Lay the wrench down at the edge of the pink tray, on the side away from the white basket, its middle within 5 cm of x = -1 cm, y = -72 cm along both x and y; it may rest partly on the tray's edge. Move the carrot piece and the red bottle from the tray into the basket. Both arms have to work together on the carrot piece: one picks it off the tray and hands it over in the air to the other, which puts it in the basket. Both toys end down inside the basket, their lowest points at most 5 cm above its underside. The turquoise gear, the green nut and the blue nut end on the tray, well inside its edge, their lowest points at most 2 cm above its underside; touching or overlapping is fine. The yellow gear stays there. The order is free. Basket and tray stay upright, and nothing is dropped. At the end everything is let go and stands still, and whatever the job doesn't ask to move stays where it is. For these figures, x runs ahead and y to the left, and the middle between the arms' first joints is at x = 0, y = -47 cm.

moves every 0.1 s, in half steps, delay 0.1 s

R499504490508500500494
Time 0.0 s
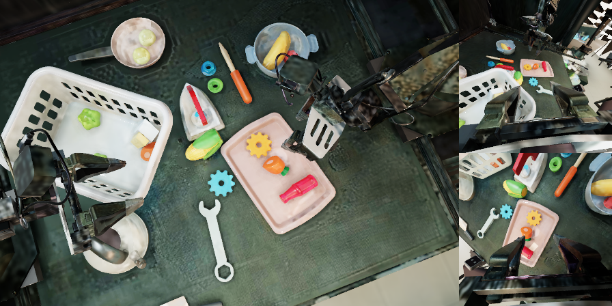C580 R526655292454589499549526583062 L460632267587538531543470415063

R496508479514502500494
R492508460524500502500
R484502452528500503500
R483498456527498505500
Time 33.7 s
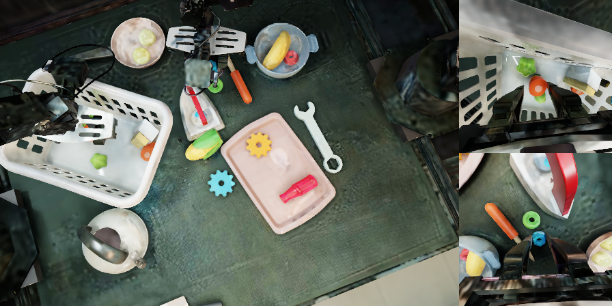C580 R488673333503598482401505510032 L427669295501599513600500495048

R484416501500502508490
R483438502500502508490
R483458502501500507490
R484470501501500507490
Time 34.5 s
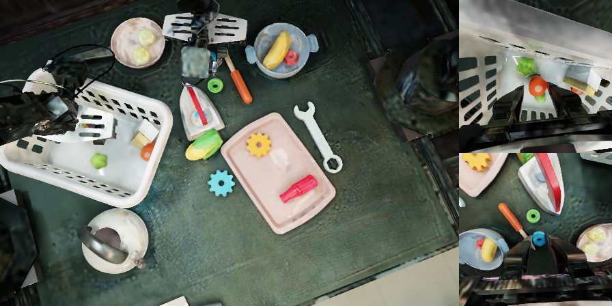C580 R486664333502598482401504511032 L427669295501599513600500495048

R492488500
R496494498
R496496498
hold
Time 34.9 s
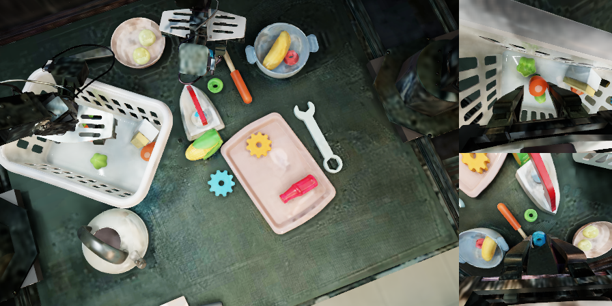C580 R486663333500598482401502511032 L427669295501599513600500495048

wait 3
R509496489500496500490 L499486499
R517492478 L499472499
R535490456500492497490 L500444500
R549492439499488496490 L506422506
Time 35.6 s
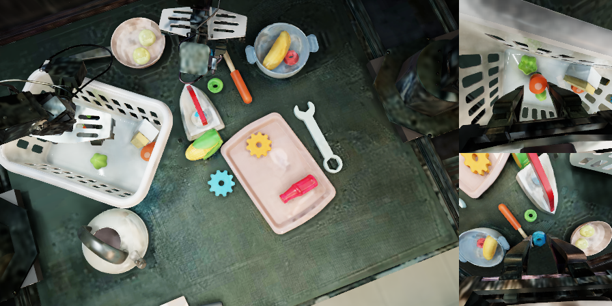C580 R487660331499598483401500510032 L426666294499599512600501495048

R539498451499490496490 L508440506
R536502460500492497490 L508436506
R539506460499492496490 L507424504
R542504457499492496490 L507416504
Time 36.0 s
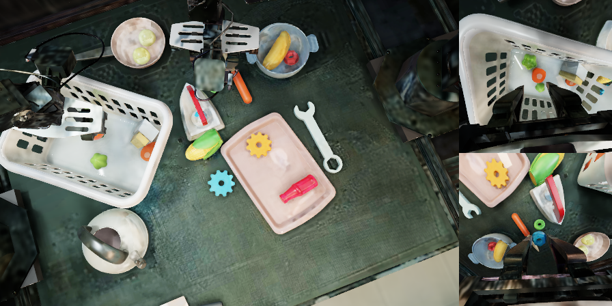C580 R492658324499598483400500505032 L426655294499599512600501496048

R549506445499490496490 L521416510501506499506
R555506436499488496490 L532416516501508499506
R544510453499490496490 L528440512501508499500
R545512452500490494490 L544456514501514499500
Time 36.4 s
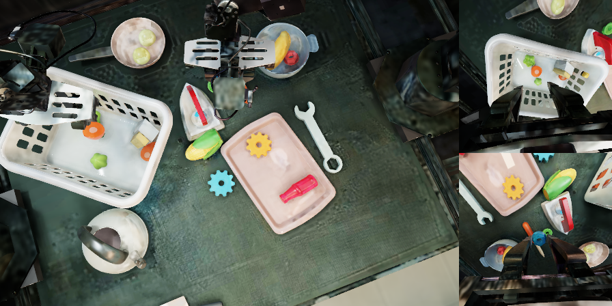C580 R499657315500598482400500498032 L428643296499599511600502494053

R552514447500490494490 L560462523500520500500
R559514435500488494490 L576470527497522500500
R562514429500486494490 L581478530497522500500
R564516431500486494490 L583484532499524499500
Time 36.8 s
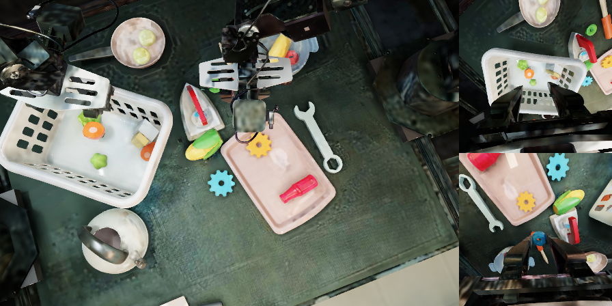C580 R507656304501598483400500492032 L439638301500600509598502482053

R564518434500486494490 L583486532497528500500
R564522434500486494490 L584488530499530501500
R564526434500486494490 L584488530499528501500
R561532436500486494490 L584490527499526499500
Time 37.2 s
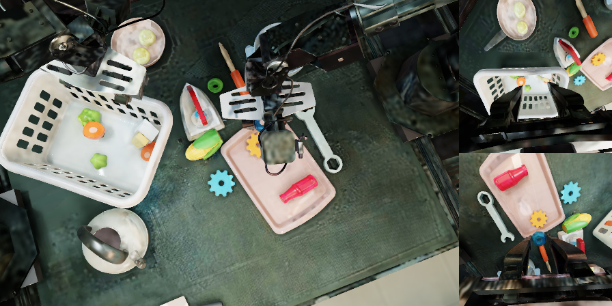C580 R515657293502598483401499485032 L450638306500600507595503468053

R562540438502488493490 L583490529499526499500
R556554446502490493490 L583492529499526499500
R551564454502490493490 L584494527499526499500
R539574474502492493490 L583502526499528499500
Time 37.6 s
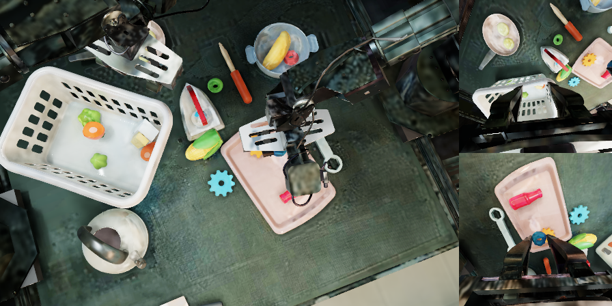C580 R522663282502598482403498478032 L464639313499600504588503453053

R531582487502496493490 L581506527499528499500
R524574499503498492490 L577516523499528499500
R523564501503498492490 L575524520497528497500
R521546505503498492490 L569530517499528499500
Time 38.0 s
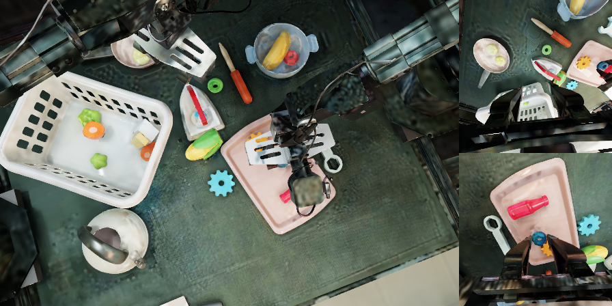C580 R523671281502598482403498478032 L474644318499600502580502441053

R520532503503498492490 L565536516499528499500
R521526505503498492490 L556538510499526499500
R521524505503498492490 L548534507499522496500
R521524505503498492490 L541522505500518494500
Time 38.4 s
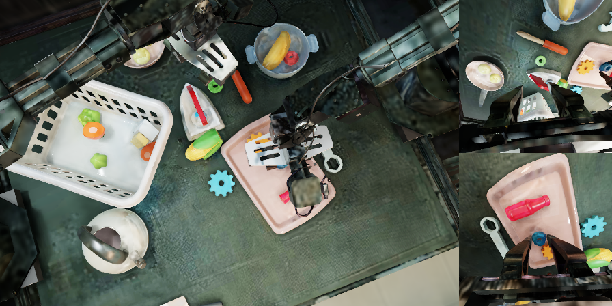C580 R523672281502598482403498478032 L482655321497600499571501430053

R522524506503498492490 L535514505502514496500
R517518503503498494490 L532508502502512496500
R511510500 L530502496502512496500
R506506500 L527498496503510494500
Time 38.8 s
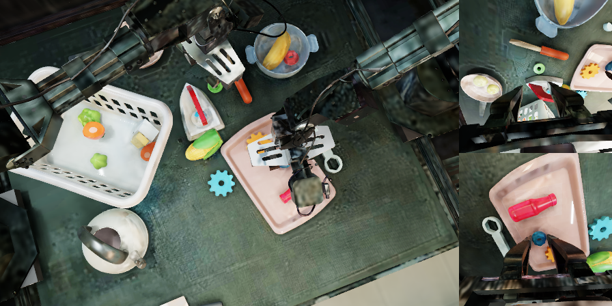C580 R526674281506598483403502477032 L485661323496600498566501425053

R501502501 L527494496503508494500
L524486496503508494500
R501500501500500500520 L523486495503508494500
R500500500500500500520 L523488495503508494500
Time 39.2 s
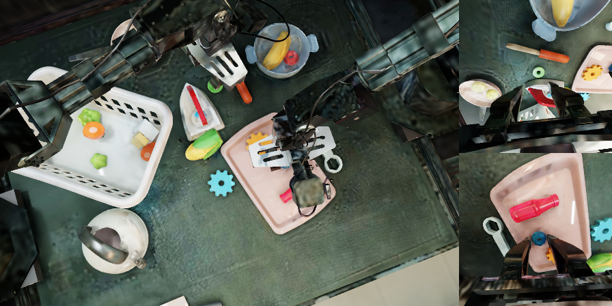C580 R526675282506598484403502477036 L486663324496600498564501424053

R500500500500500500515 L526490495503508494500
L524488496503508494500
L523482492503506494500
L520476495503504494500
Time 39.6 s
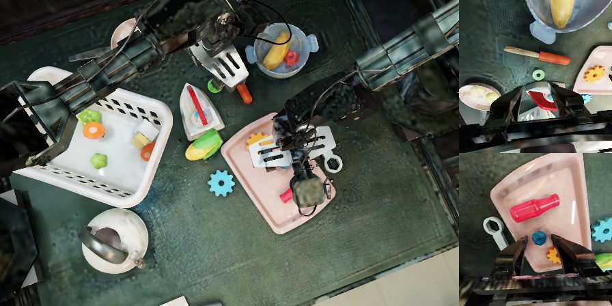C580 R526675282506598484403502477051 L487665324496600498563501422053

L517476495503504494500
L517478495503504494500
L519478493503504494500
L516478496503502494500
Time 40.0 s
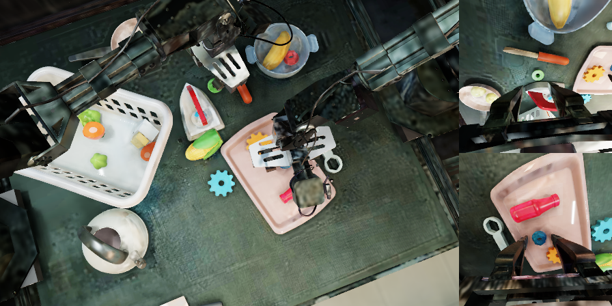C580 R526675282506598484403502477051 L488664323497600498562500422053

L510484496
L504486499
L501488501
L501488501
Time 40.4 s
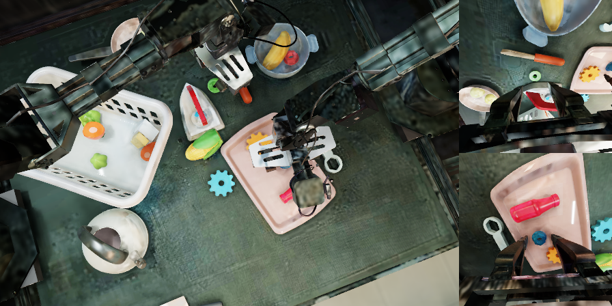C580 R526675282506598484403502477051 L489663323498600498562500421053

L501490501
L500492500
hold
hold
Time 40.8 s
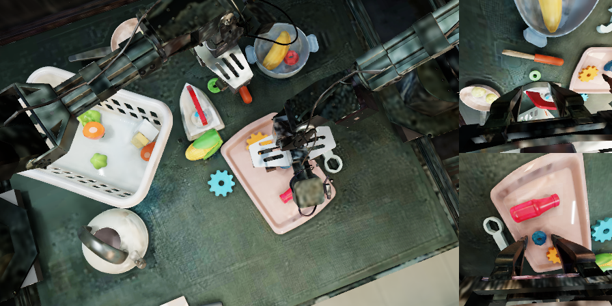C580 R526675282506598484403502477051 L489662323499600499562500421053

hold
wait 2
R500484500 L500512500
R500470500 L500522500
R507444493499500501513 L499542499
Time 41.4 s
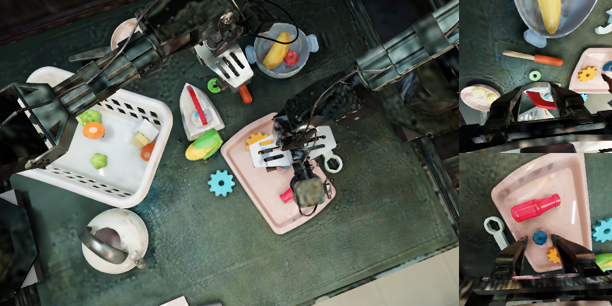C580 R527674282507598484403503476051 L489662323500600500562500421053

R513426488499500501513 L497556497
R530432474500488503507 L497566497
R548446463500474503500 L496572496
R560460456499468501500 L494572494496500504500
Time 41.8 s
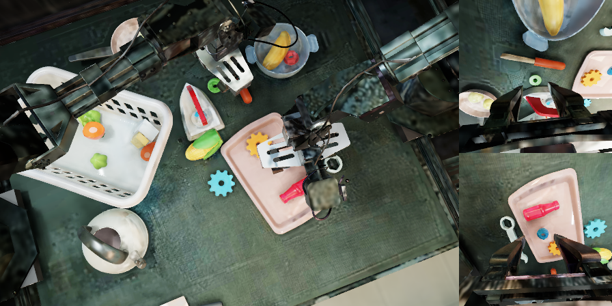C580 R531663278507599485404502470062 L490668324502600501561500421053

R570472458499466501500 L493568493496500507500
R573480461500468500500 L490552493496500507500
R576482461500468500500 L490540493496500507500
R576482461500470500500 L492532494496500504500
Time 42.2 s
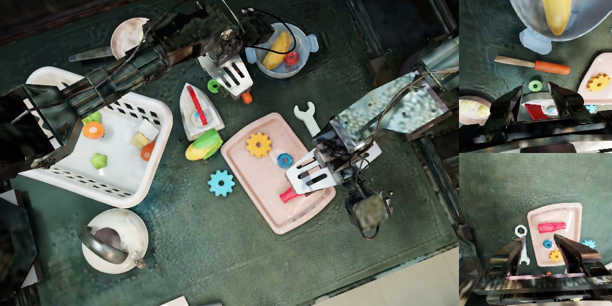C580 R543659271509599485412501452062 L490672324501600501561500421053

R574484462500470500500 L492532494496500504500
R574484462501470499500 L492530494497500506500
R574484462501470499500 L492528494496500507500
R574484462501470499500 L493522496
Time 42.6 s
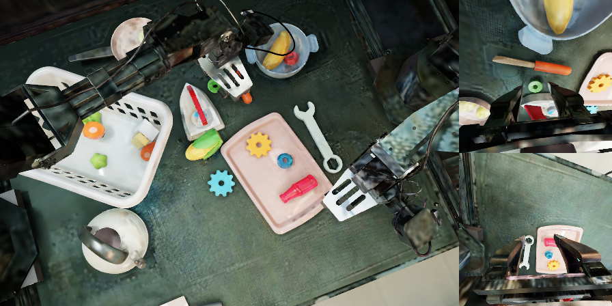C580 R555655263512599487423501436062 L490674323500600500561500421053

R574484462501470499500 L496514498
R574484462501472499500 L501504501500500500463
R572482462499472499500 L501500501501500499463
R565480460497474500500 L501498501501500499476
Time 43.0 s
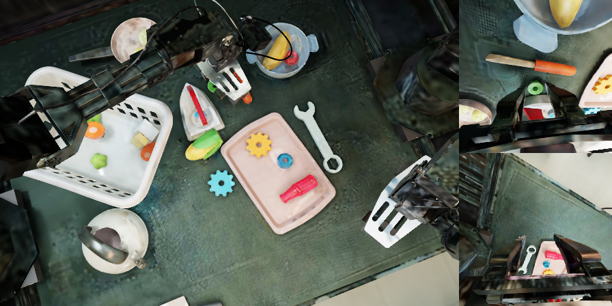C580 R568654257515599491436503423062 L489676323498600498561500421033

R558480459497476500500 L501498501501500499485
R545482466497482500500 L500500500500500500485
R533486474499486501500 L501498501500500500485
R516492485500494500500 L500486500
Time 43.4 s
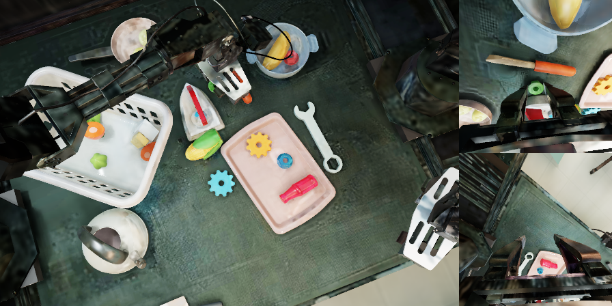C580 R577651252515599493447502415062 L489676323499600499561500421033

R507494490 L500476500
R500496494 L501460501
R499498493 L503448503
R500498494 L506444503
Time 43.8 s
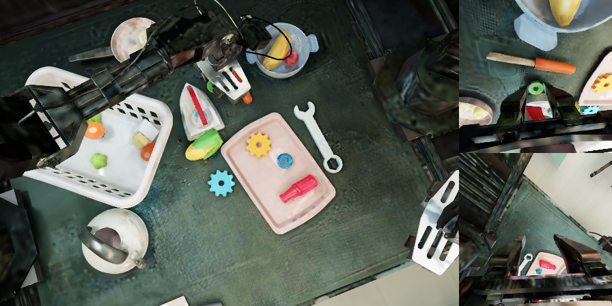C580 R578651251516599493448502414062 L488674322497600497561500421033

R500496494 L507444504
R500498497 L507448504
L506452503
L506452503
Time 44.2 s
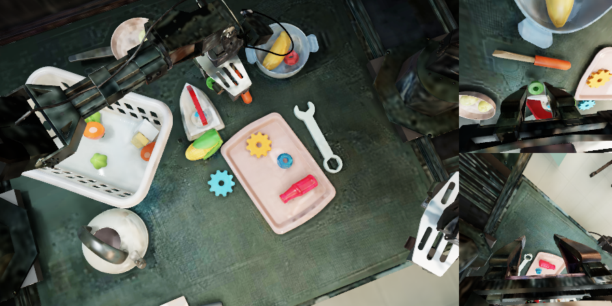C580 R578650251516599493448502415062 L488670322496600497562500421033

L506454503
L507454504503500494490
L506456503
L506460503
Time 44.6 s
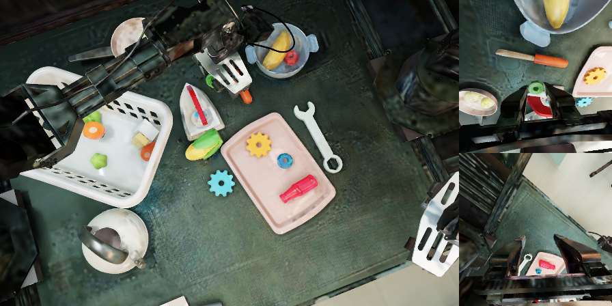C580 R578650251516599493448502415062 L488667322497600497562500421033

L506464503
L506468503
L506470503
L506472503
